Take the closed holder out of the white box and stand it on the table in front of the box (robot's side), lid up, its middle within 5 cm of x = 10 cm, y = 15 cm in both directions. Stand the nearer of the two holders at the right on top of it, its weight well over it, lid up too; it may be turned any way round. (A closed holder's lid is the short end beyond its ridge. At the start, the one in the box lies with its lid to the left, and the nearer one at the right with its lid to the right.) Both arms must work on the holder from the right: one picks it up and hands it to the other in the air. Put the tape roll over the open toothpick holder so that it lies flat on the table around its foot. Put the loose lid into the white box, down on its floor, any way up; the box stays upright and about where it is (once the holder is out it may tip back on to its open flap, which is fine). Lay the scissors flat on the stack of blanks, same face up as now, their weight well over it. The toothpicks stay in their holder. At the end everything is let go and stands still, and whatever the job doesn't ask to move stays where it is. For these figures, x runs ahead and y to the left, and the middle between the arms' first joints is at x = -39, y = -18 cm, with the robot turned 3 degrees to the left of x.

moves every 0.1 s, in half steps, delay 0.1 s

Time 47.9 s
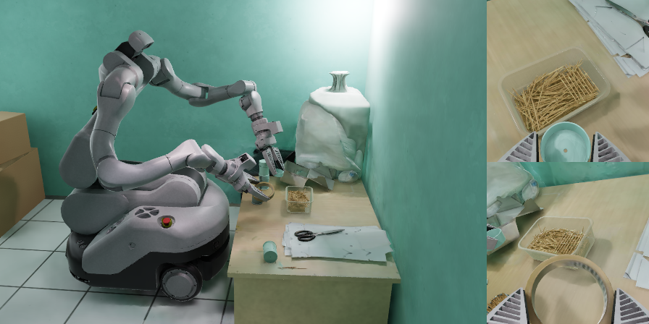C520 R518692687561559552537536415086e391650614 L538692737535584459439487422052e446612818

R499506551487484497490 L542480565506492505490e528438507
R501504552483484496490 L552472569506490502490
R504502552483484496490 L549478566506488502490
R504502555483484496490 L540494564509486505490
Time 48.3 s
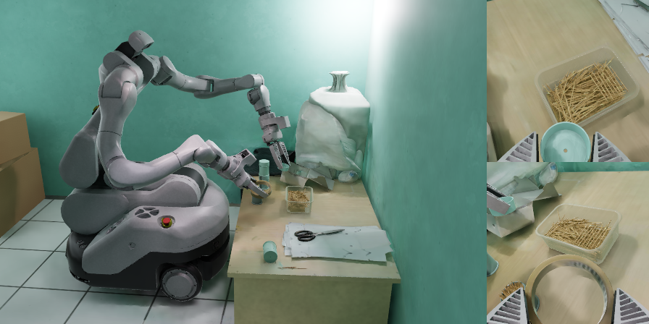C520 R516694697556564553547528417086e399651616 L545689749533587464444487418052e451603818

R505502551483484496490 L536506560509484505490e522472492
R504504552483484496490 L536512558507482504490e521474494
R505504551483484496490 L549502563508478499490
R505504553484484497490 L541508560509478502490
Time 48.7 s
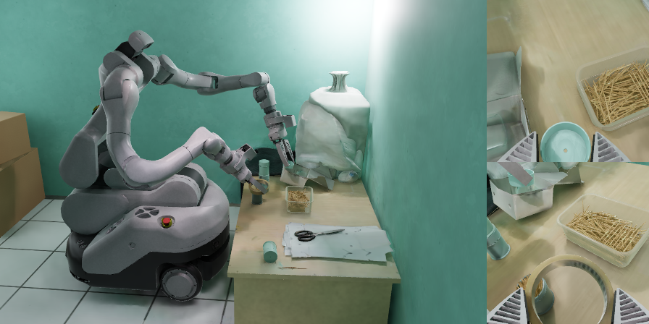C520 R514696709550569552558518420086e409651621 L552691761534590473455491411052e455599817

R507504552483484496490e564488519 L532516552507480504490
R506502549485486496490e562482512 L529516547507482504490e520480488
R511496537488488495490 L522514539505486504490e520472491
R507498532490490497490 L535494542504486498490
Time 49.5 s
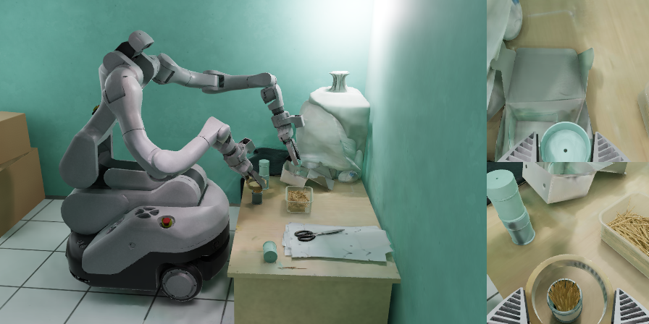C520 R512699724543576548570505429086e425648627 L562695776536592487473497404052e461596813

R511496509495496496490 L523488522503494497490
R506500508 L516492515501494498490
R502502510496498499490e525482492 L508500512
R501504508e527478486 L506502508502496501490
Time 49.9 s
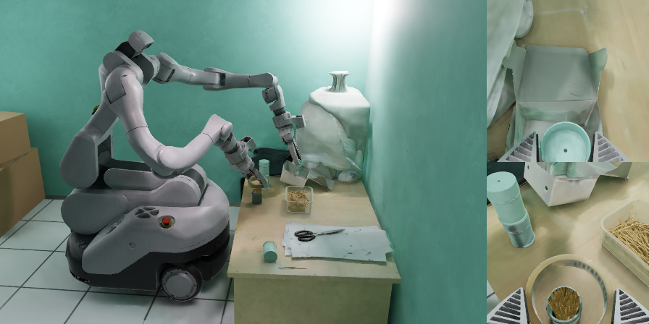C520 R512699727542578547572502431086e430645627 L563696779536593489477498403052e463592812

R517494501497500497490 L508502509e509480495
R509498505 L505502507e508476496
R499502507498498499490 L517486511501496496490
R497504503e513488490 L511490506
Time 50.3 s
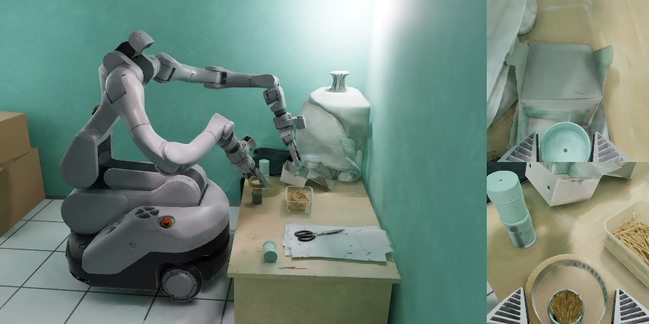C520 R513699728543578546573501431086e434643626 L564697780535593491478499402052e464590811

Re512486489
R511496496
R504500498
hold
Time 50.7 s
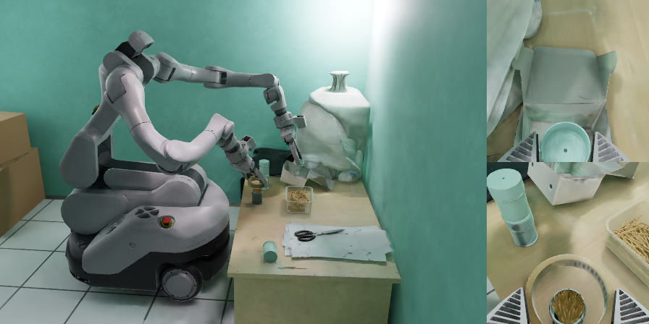C520 R513699728542578546573500432086e435641625 L565696781536593492479499402052e464590811

hold
R502518501 L494518501
R504536501 L489536501500496500490
R503550500 L490552502
R498558499 L496560502
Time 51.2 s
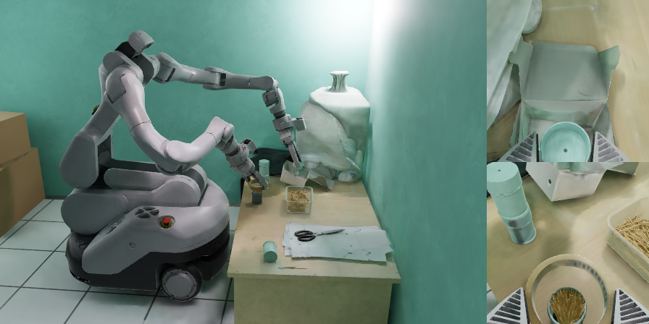C520 R514704728543578546573500432086e434642625 L564701781536593492480499402052e463592811

R496560499 L499562502
R497558500 L500558500
R498550499 L500550500
R500542500 L500542500
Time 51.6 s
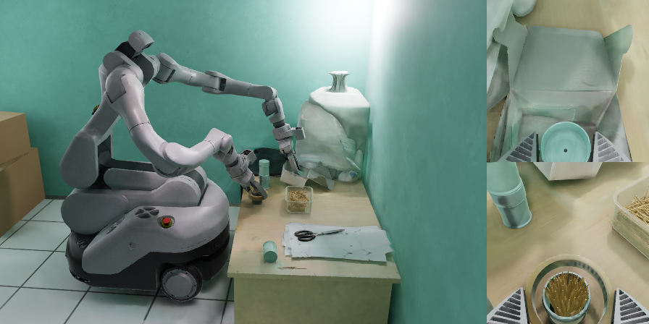C520 R514715728543578546573500432086e431644624 L564712781536593492481499402052e464596809

R499530502 L499530502
R497520503 L500522503
R497512503 L500516503
R497508503 L502512501
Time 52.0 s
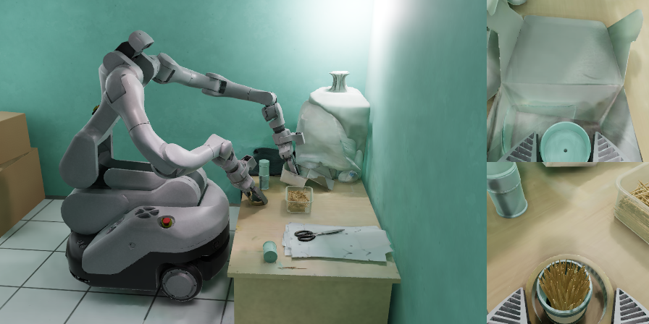C520 R514721728543578546573500432086e430644625 L563717780536593492481499402052e465598808

R497506503500498500520 L502508501501500498514
R497504503500498500520 L500504503501500498510
R500500500500500500516 L500500503500500500507
hold
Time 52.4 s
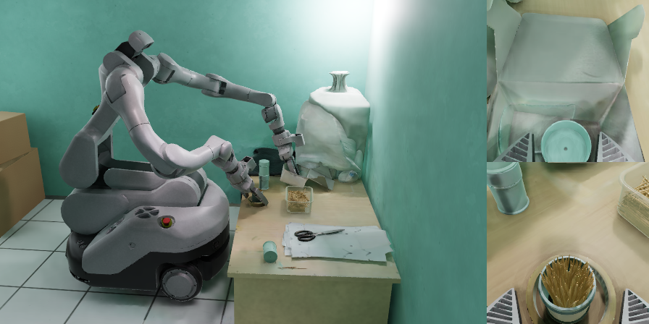C520 R513722728542578546573500432103e430645625 L563718780537593492481499402061e465599807

hold
hold
hold
R494480495 L499486502
R489460488 L499474502
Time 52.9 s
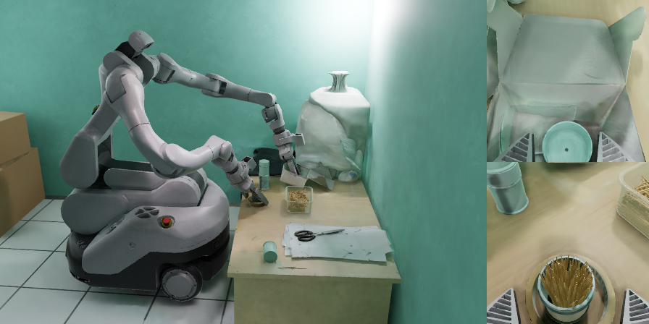C520 R513721728542578546573500432104e430644624 L564718781537593492481499402061e465598808

R479440478 L498442499
R473428473 L498420499
R476418475 L499404502
R479414478 L497398503
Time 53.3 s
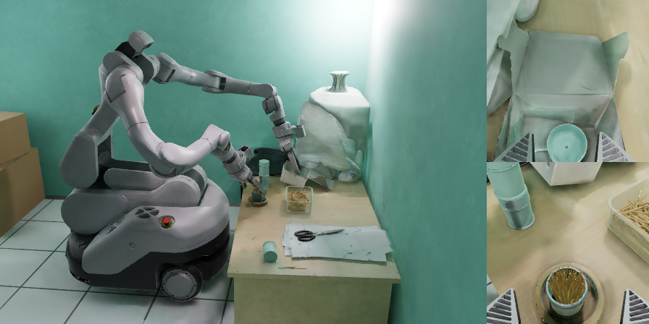C520 R511707725543578546573501432104e430642621 L564706780537593492481499402061e463594810

R483420483 L500404503
R489428485 L500414503
R494460492 L498450499
R500488497e509490495 L498482499e500480503
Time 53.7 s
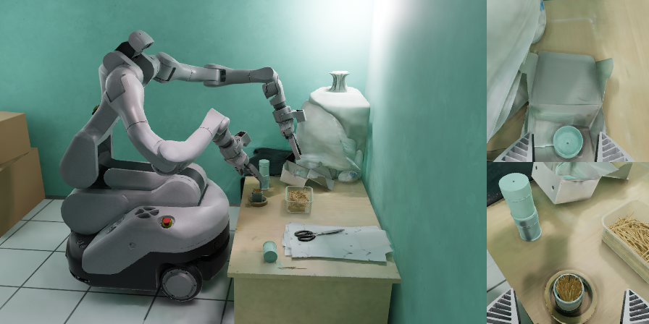C520 R508692722542578546573501432104e433640619 L564688781537593492481499402061e462588813

Re507492495 L496498499e502486501
L508488499
L504492495
L502496494
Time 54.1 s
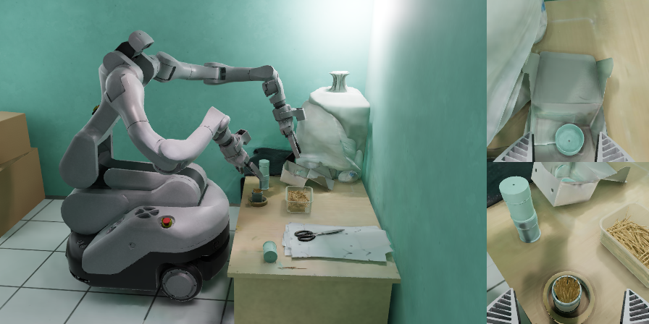C520 R508690722543578546573500432104e434639618 L564687781536593492481500402061e462586813

hold
hold
hold
hold
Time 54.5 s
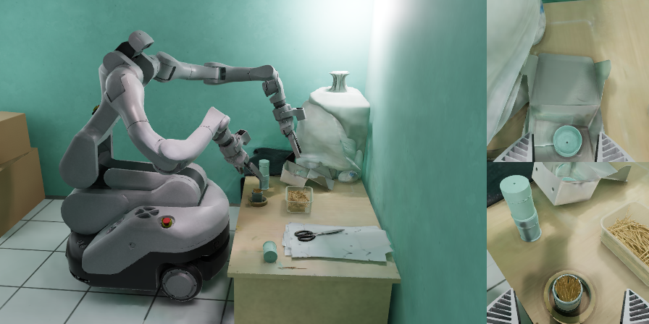C520 R508691722542578546573500432104e433639618 L564687781536593492481499402061e462586813

hold
hold
hold
hold
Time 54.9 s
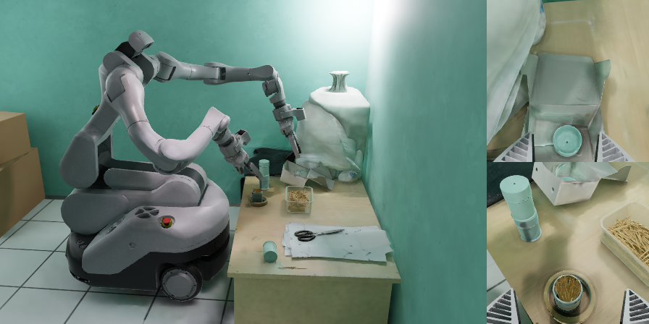C520 R508691722542578546573500432104e434639618 L564687781536593492481499402061e462586813

hold
hold
hold
hold
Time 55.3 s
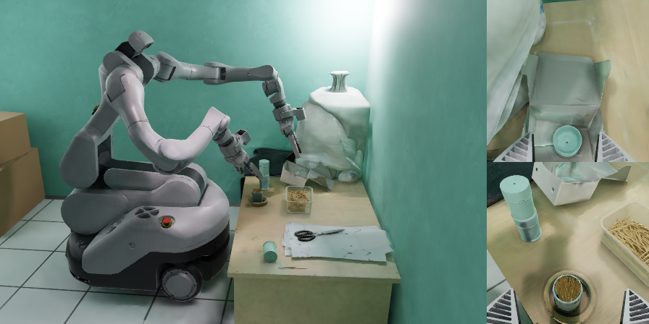C520 R508691722542578546573500432104e434639618 L564687781536593492481499402061e462586813

hold
hold
hold
hold
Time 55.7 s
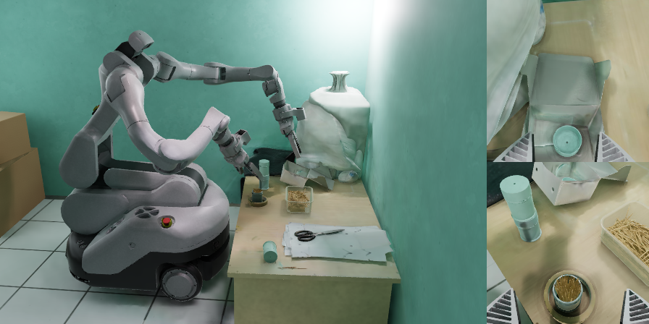C520 R508691722542578546573500432104e434639618 L564687781536593492481499402061e462586813

done
